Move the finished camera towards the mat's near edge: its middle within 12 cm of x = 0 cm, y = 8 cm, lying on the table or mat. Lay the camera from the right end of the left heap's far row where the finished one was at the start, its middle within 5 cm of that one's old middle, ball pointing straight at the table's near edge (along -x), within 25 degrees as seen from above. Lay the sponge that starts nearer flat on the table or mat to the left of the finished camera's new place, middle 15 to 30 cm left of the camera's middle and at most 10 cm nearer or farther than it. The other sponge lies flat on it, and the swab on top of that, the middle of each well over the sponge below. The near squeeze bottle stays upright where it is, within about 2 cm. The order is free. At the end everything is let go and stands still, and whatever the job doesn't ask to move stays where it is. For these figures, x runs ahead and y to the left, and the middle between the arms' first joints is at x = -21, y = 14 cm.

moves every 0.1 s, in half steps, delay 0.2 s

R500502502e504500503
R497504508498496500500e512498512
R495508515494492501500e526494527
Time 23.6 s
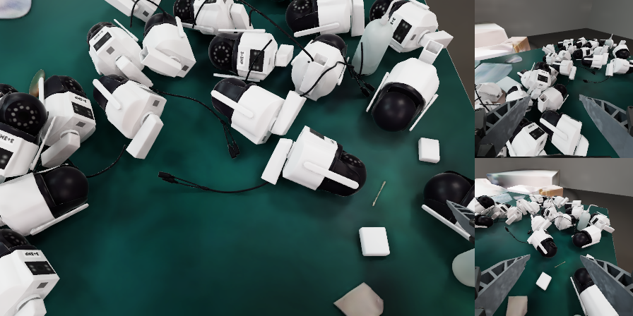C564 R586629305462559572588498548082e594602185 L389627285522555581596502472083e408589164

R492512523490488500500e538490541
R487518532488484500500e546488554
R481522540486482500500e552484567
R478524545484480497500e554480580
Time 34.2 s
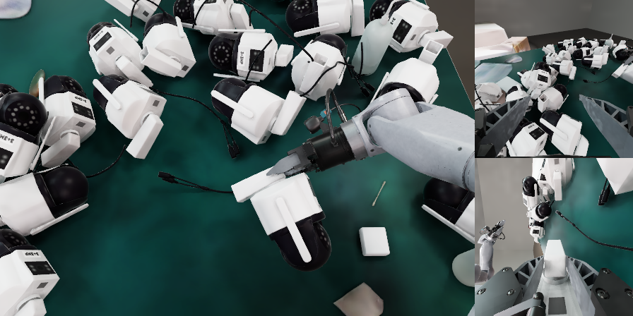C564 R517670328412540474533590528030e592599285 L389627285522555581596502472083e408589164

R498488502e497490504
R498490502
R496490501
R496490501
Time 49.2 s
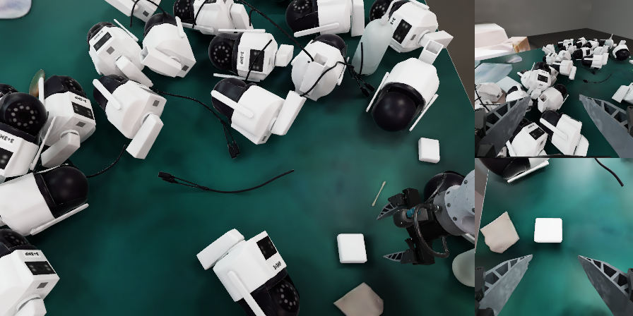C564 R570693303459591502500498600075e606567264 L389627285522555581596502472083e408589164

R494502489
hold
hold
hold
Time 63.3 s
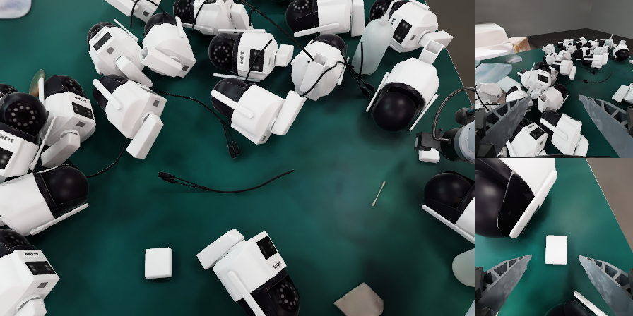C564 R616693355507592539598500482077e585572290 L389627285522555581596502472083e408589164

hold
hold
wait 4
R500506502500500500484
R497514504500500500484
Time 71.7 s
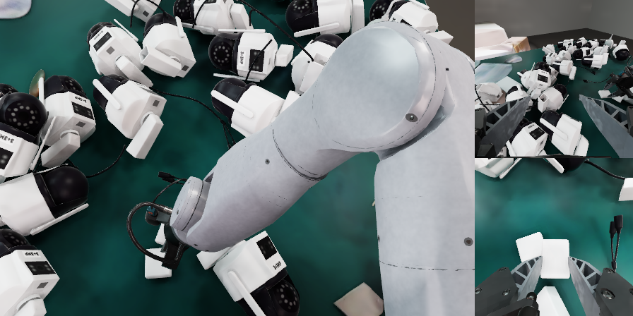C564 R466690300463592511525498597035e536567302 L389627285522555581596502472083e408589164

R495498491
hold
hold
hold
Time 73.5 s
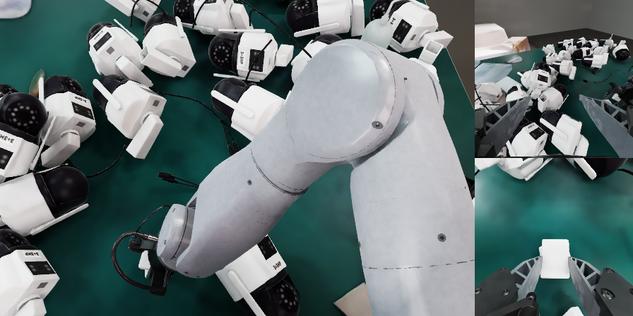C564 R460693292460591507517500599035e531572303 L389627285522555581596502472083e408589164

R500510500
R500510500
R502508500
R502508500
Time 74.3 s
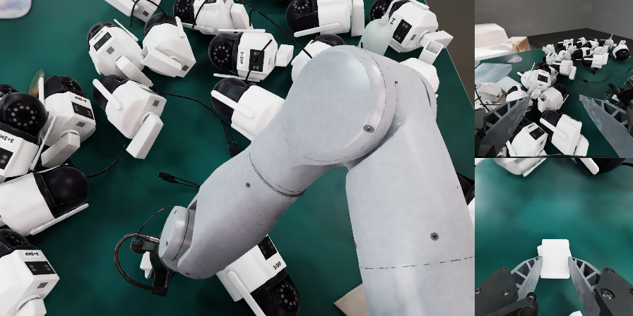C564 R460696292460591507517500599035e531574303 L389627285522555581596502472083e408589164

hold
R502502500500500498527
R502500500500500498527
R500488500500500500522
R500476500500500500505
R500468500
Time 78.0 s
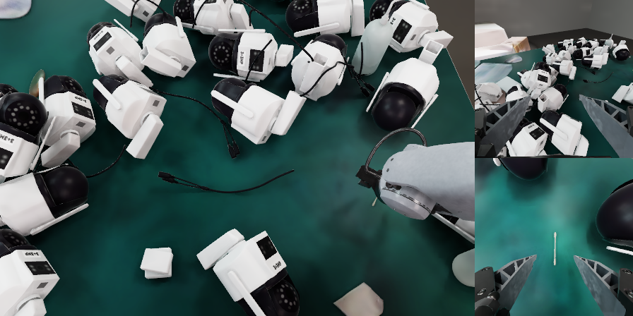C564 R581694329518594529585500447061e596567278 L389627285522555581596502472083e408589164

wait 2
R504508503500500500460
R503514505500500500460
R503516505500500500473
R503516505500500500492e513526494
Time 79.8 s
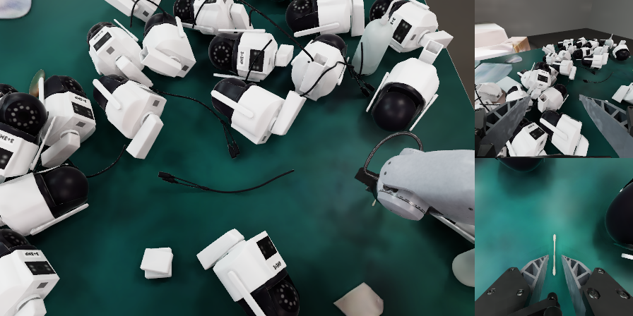C564 R583701331518594529584500446020e599576277 L389627285522555581596502472083e408589164

R499508504e507516495
R502510498
R502508498
R502506500
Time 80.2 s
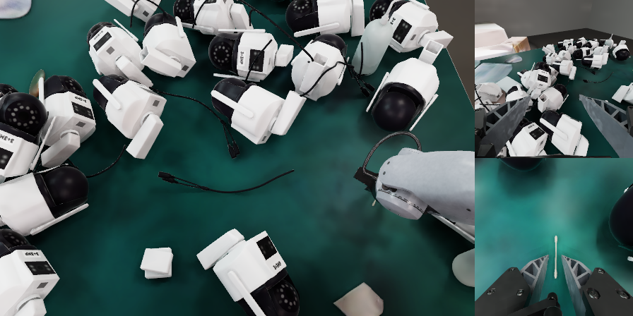C564 R582702332518594529585500447020e600577277 L389627285522555581596502472083e408589164

R500504502
hold
hold
hold
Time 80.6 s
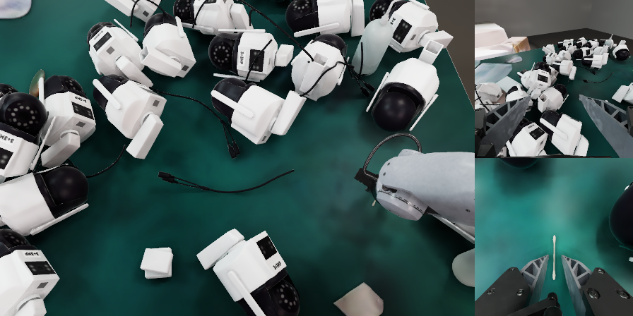C564 R583703331518594529584500446020e600578277 L389627285522555581596502472083e408589164

R498500502498500500479
R500500500498500500479
R500500500500500500492
hold
hold
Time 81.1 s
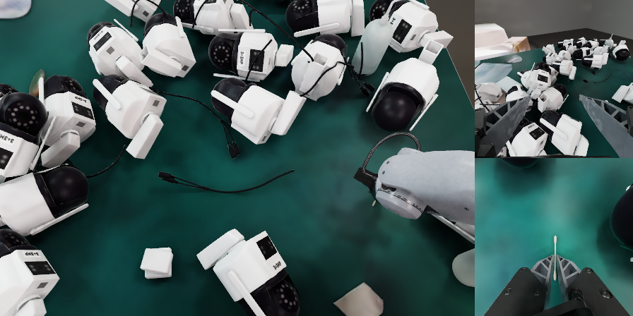C564 R583703332518594529584500446003e600578277 L389627285522555581596502472083e408589164

hold
R500488500
R500476500
R500468502
R500468502
R499468504
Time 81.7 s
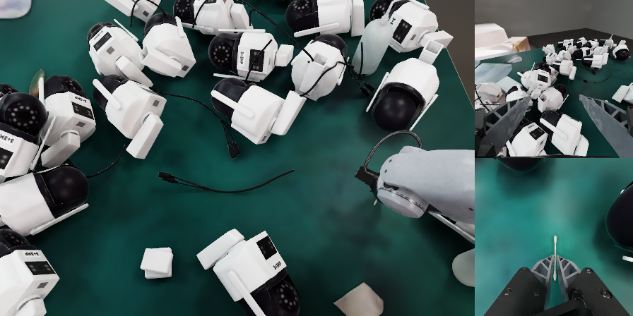C564 R583699331518594528584500446003e601576276 L389627285522555581596502472083e408589164

R499470504
R499482504
R500492502
hold
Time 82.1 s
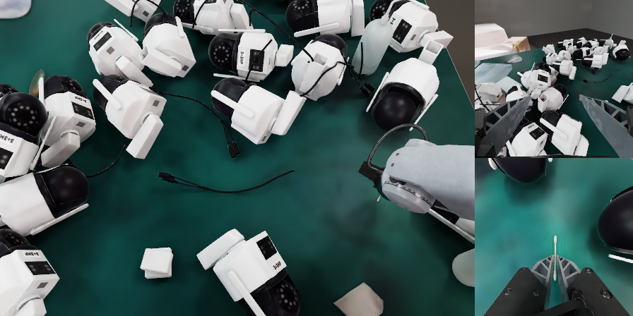C564 R583694332518594529584500446003e602574273 L389627285522555581596502472083e408589164

hold
hold
R491496505500494498498e495498505
R462490520500480498498e482492521
R417480539501462496498e464486545
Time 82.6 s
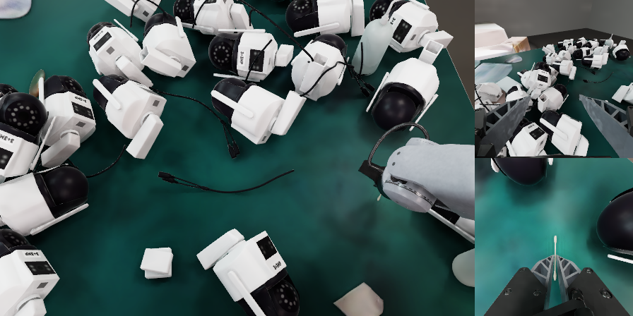C564 R583694332518594529585500447003e602574273 L389627285522555581596502472083e408589164

R369474547501446494498e443482564
R324476538499430492498e423484577
R286482518499418492498e403488584
R255488486497410495498e387494583
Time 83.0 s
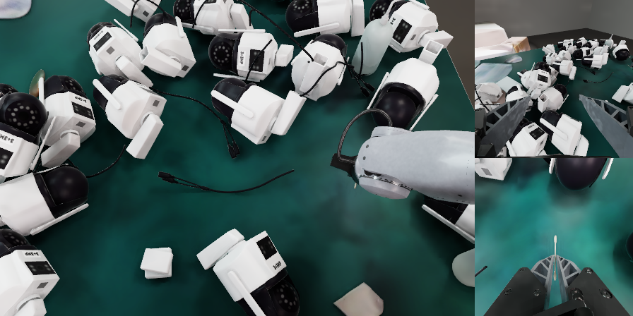C564 R559689340511593535598496480003e591571284 L389627285522555581596502472083e408589164

R237496445494406497498e374504577
R232500406494404499498e365514567
R244504367494406501498e361522554
R270500343493414503498e368526539
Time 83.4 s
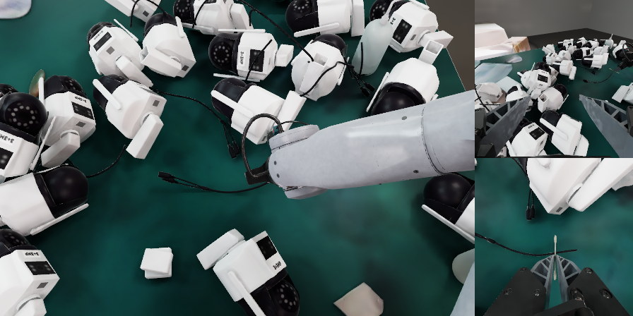C564 R508687332490594533590494544003e569571298 L389627285522555581596502472083e408589164

R304496332493422505498e380528525
R345494343495434505498e398528514
R391494371495452505498e422522506
R437494417495472503498e451514500
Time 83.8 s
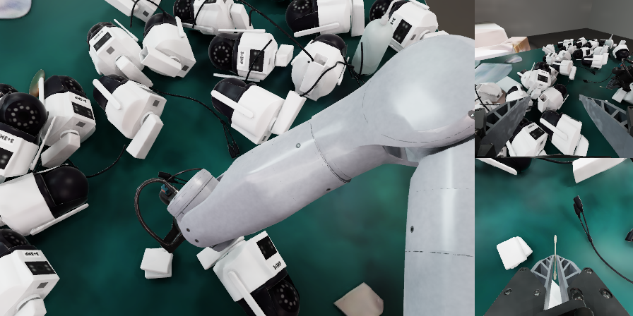C564 R468686302473594520553498585003e548575304 L389627285522555581596502472083e408589164

R474498463498488502498e480506501
R491500490
hold
hold
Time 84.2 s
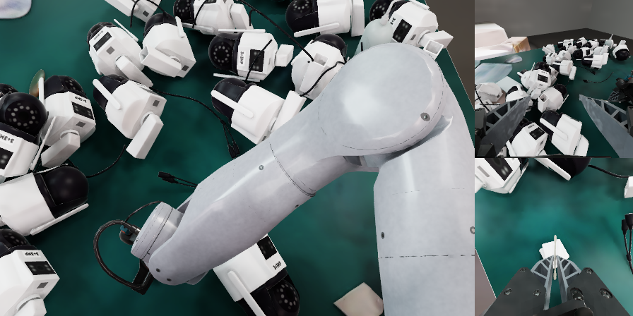C564 R461685292469594515543500591003e540578305 L389627285522555581596502472083e408589164

hold
R498506498
R498512498
R500514500
R500512500
R500510500
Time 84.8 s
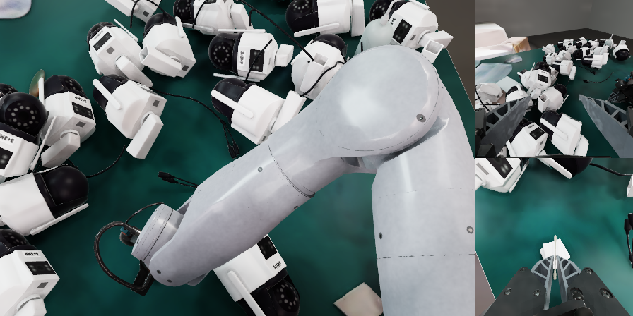C564 R461687292469594514542500591003e539579305 L389627285522555581596502472083e408589164

R498510500
R498510500
R498508500
R500508500
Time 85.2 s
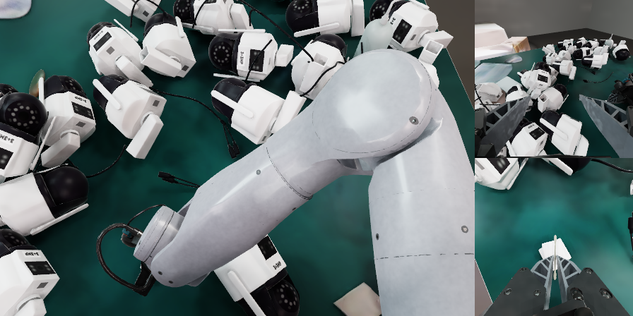C564 R461689292469594515542500591003e539580305 L389627285522555581596502472083e408589164

R500506500
R498508500
R498508500
R500508500
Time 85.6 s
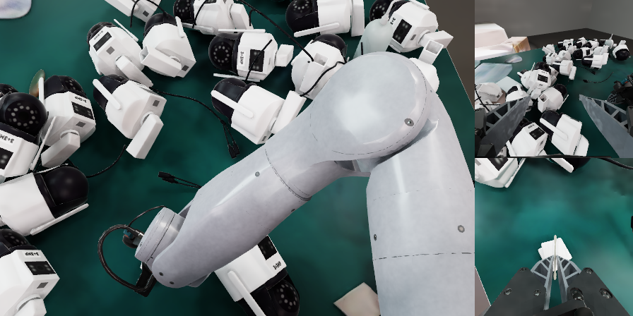C564 R461690292469594514542500591003e539581305 L389627285522555581596502472083e408589164

R500506500
R498506500
R498508500
R498508500
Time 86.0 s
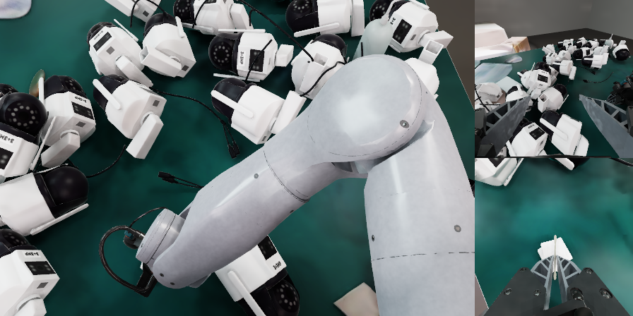C564 R461692292469594515542500591003e538582305 L389627285522555581596502472083e408589164

R500506500
hold
hold
hold
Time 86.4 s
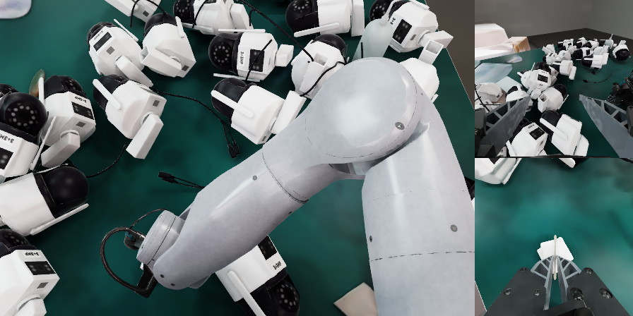C564 R461693292469594514542500591003e538583305 L389627285522555581596502472083e408589164

hold
R498498500500500500540
R498498500500500500540
R500488500500500500540
R500476502500500500525
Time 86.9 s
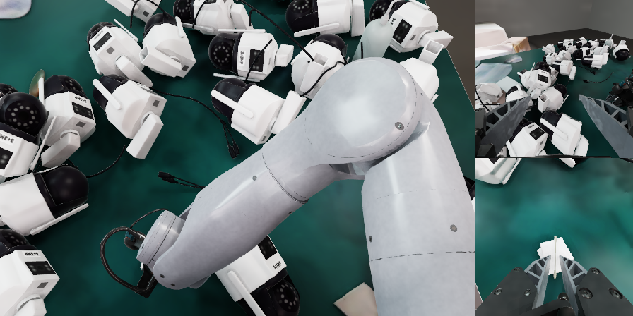C564 R461693292469594514542500591023e538582305 L389627285522555581596502472083e408589164

R500468502500500500511
R501466504
R502468502
R501476504
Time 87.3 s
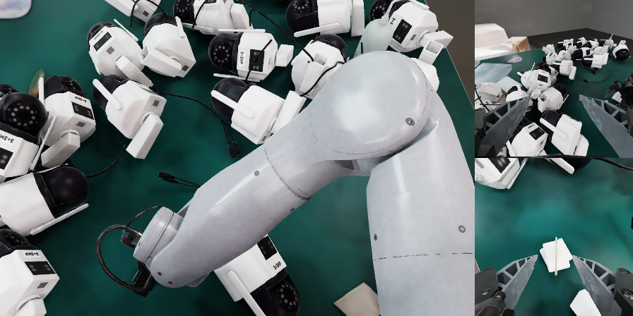C564 R460688291469594514542501591057e539580305 L389627285522555581596502472083e408589164

R502488502
R502496502
hold
hold
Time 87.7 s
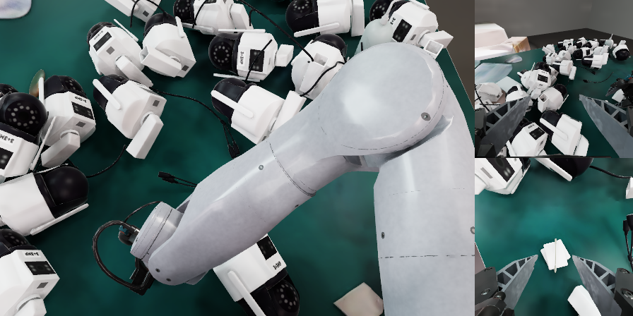C564 R460685292469594514542500591057e540577305 L389627285522555581596502472083e408589164

R495500503498502502500e500502500
R480502511490510509500e506512501
R458504523483520517500e513528504
R442506543475528526500e522542504
R433506564470534536500e528552503
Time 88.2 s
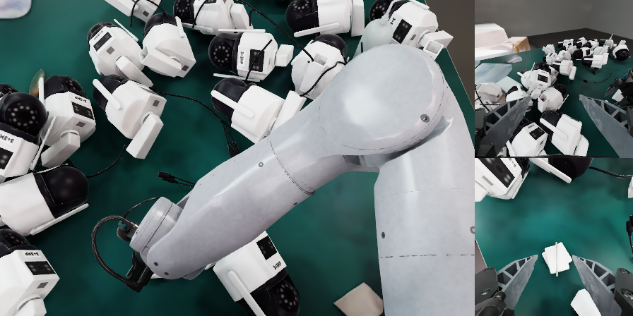C564 R457685293465593511546507589057e541579305 L389627285522555581596502472083e408589164

R437504591467542539500e532560501
R449502613469546544500e535566498
R466500636474548546500e538568492
R495506653480548545500e538568488
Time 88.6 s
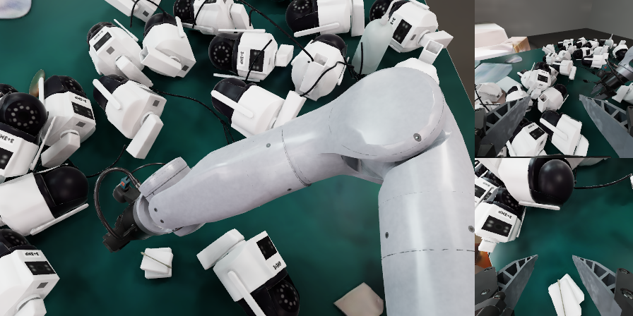C564 R443685307443582503560539570057e546589305 L389627285522555581596502472083e408589164

R523508658485546544500e539566484
R550514654490544539500e537560482
R567516639495540532500e532552481
R573518613500534524500e527542482
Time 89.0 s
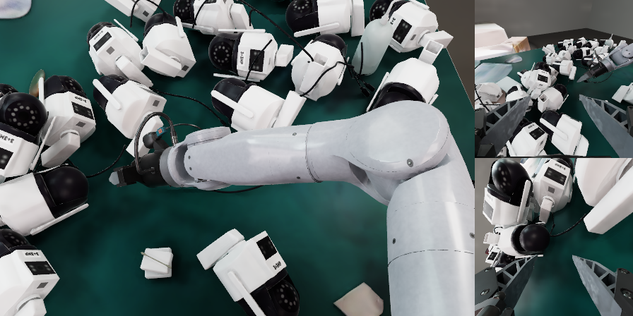C564 R442684337421560515559568544057e553602303 L389627285522555581596502472083e408589164

R565514584501526518500e521532485
R545512550500516510500e514520490
R519506521502506502500e505508495
R503502505
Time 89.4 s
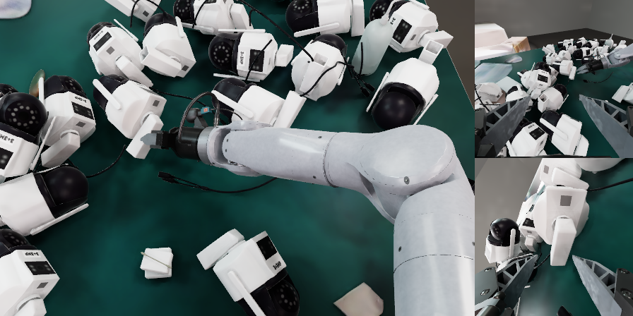C564 R455686358417545533555578531057e558610300 L389627285522555581596502472083e408589164

hold
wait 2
R491504503500500500491
R485508506500500500491
R479508505500500502494
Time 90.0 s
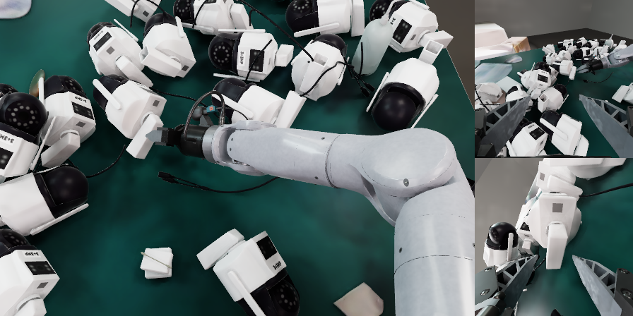C564 R455687360417545534555577531053e557611300 L389627285522555581596502472083e408589164

R479508503
R481510503
R484508501
R488506502
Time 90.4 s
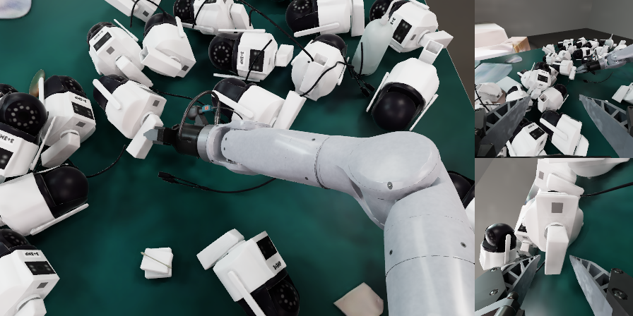C564 R452688361417545534555578531048e554613300 L389627285522555581596502472083e408589164

R488504500
R488504502
R488504500
R490504500
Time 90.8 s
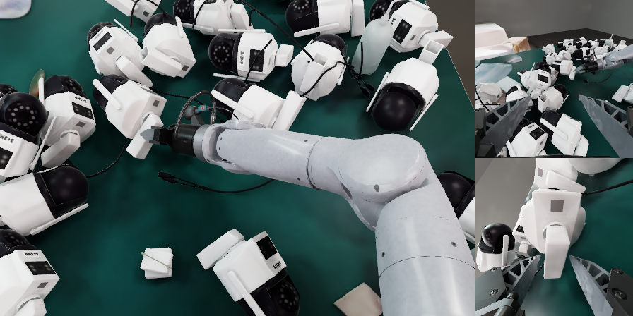C564 R450690362417545534555578531048e551614299 L389627285522555581596502472083e408589164

R490504500
R490504500
R490504500
R492504501
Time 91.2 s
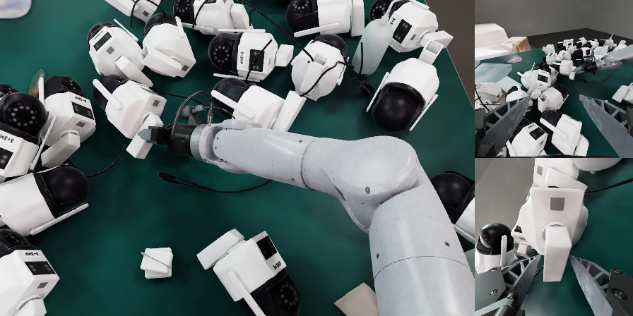C564 R448690362417545534555578531048e549615299 L389627285522555581596502472083e408589164

R492502501
R492502499
R492502499
R492504501
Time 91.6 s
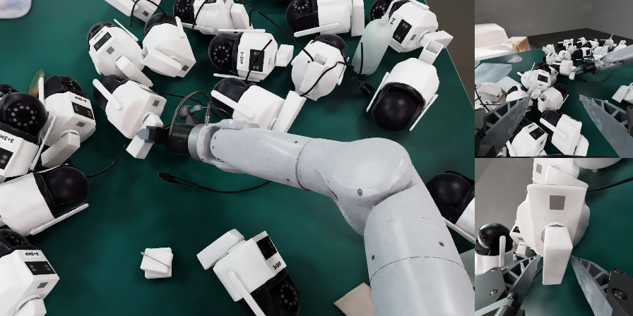C564 R447691363417545534555578531048e547616299 L389627285522555581596502472083e408589164

R492502501
R490502498
R490502498498502500500
R492502499
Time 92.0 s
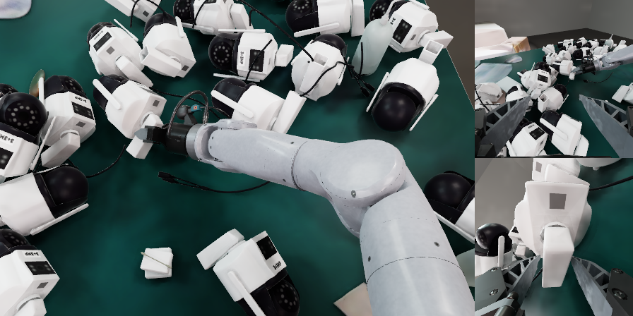C564 R446692363417545534555578531048e546616299 L389627285522555581596502472083e408589164

R496502499
hold
hold
hold
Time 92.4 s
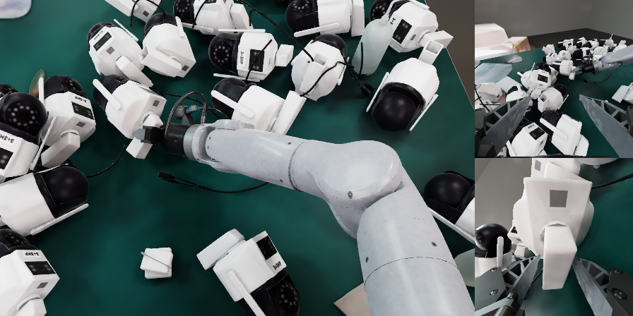C564 R445692363418545534555578530048e545617299 L389627285522555581596502472083e408589164

hold
R498500498500498500460
R498500500500498500460
R500500500500500500467
R502502500500500500469
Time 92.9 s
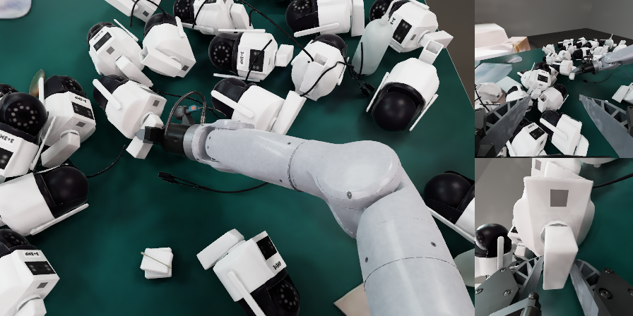C564 R445692363417545533555578530032e545617299 L389627285522555581596502472083e408589164

R502500500500500500469
R502500500500500500469
R509492495492500509490
R514484488485502520490
R516480486482502523490
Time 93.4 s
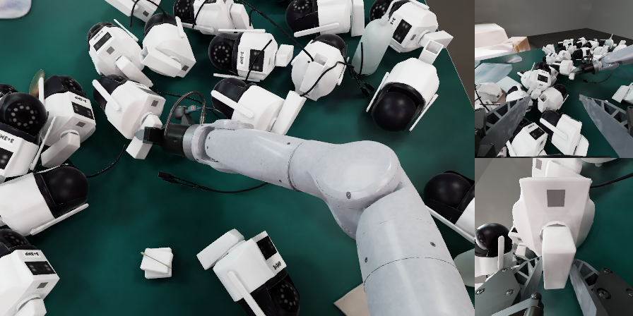C564 R445691362416544532553580529031e546617298 L389627285522555581596502472083e408589164

R514478486482502525490
R512474488482502525490
R514474486482502525490
R514472488491500517490
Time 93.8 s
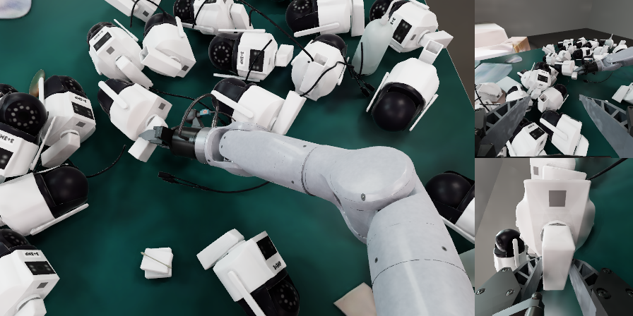C564 R448689359411535529541589518031e550619297 L389627285522555581596502472083e408589164

R512472490499500508490
R510466491
R511462494
R513462494
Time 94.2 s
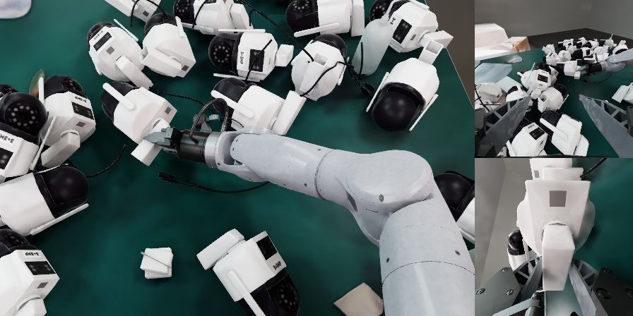C564 R451685355408529526533594512031e556618296 L389627285522555581596502472083e408589164

R511462494
R511464494503500507490
R507468497503500507490
R509468495
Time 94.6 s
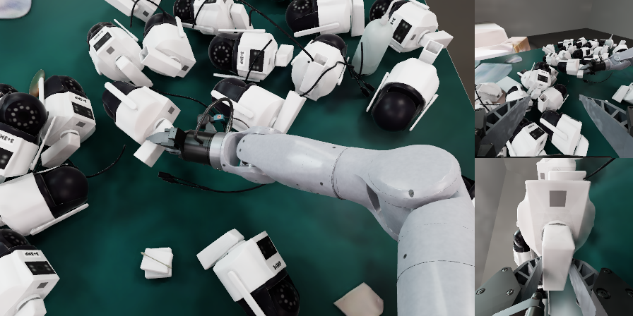C564 R454680353408528526532594512031e562615297 L389627285522555581596502472083e408589164

R510466491
R511464492
R511464494
R511464492503500505490
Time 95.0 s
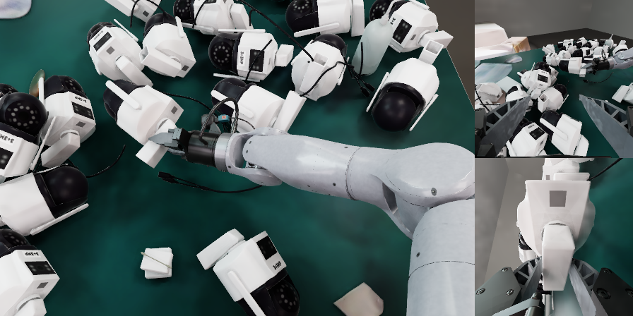C564 R456677351408528526532594512031e566613296 L389627285522555581596502472083e408589164

R511464492503500507490
R512466490
R507470495
R502478500
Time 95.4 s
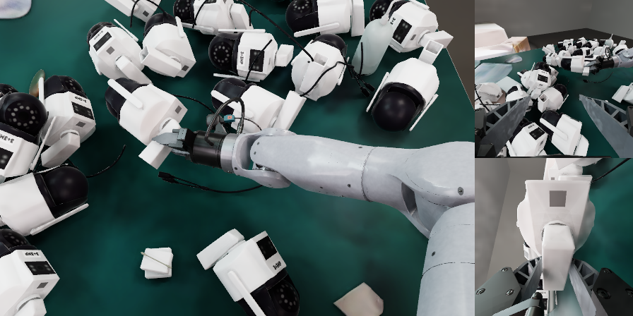C564 R459672348407526526530595512031e571611295 L389627285522555581596502472083e408589164

R499486504
R497488504
R495488503
R495488503
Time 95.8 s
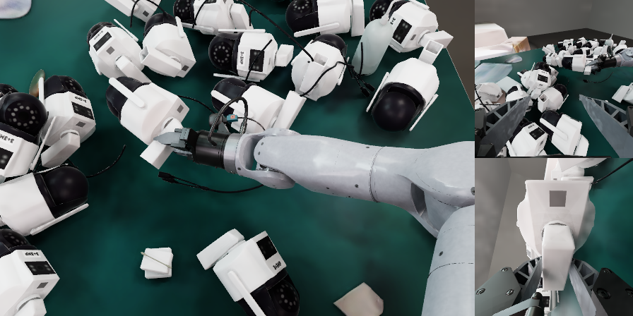C564 R460671347407526527530595512031e573610295 L389627285522555581596502472083e408589164

R495488503
R496490501
R498492502
R498494502
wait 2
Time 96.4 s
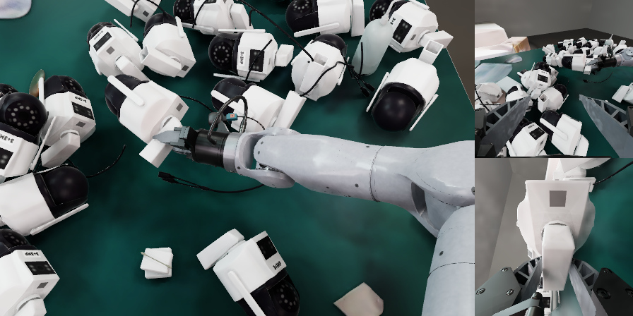C564 R460669348407525527529595513031e573609295 L389627285522555581596502472083e408589164

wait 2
R503496496502498498490e504496499
R510482491509494495490e515486496
R522464487518488491490e532472493
R537444486527484486490e547456487
